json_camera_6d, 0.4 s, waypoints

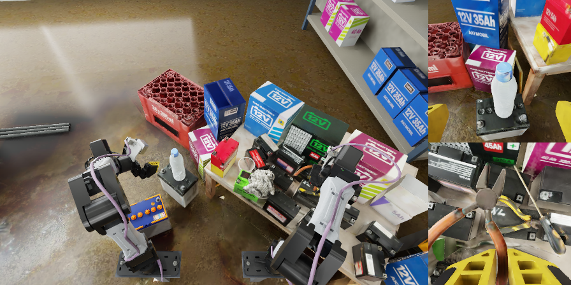R 370 126 841, 19 12 97, 91 36 -22, 9. L -253 53 944, 65 -23 73, 68 61 -41, 94. Camera 989, 2 -57 -82
{"right": {"position": [0.370, 0.126, 0.841], "rotation": [0.378, -0.925, 0.046, 0.907, 0.360, -0.220], "gripper": 0.009}, "left": {"position": [-0.253, 0.053, 0.944], "rotation": [0.345, -0.762, -0.548, 0.679, 0.606, -0.415], "gripper": 0.094}}

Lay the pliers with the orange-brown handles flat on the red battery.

{"right": {"position": [0.225, 0.061, 0.867], "rotation": [0.291, -0.955, 0.063, 0.946, 0.277, -0.169], "gripper": 0.000}, "left": {"position": [-0.253, 0.053, 0.944], "rotation": [0.345, -0.762, -0.548, 0.679, 0.606, -0.415], "gripper": 0.094}}
